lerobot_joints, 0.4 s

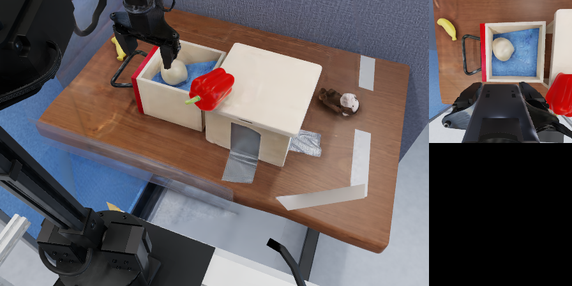R joints 18 -9 29 3 57 14, 266 92 152, 18 9 -98, 6 -99 -8, 56. Camera -81 -176 520, 53 25 -81, 43 -90 0
{"j1.pos": 17.7, "j2.pos": -9.4, "j3.pos": 29.0, "j4.pos": 2.6, "j5.pos": 57.0, "j6.pos": 14.3, "grip.pos": 100}

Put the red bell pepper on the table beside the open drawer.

{"j1.pos": 7.3, "j2.pos": -17.3, "j3.pos": 32.4, "j4.pos": 5.0, "j5.pos": 60.4, "j6.pos": 11.1, "grip.pos": 100}
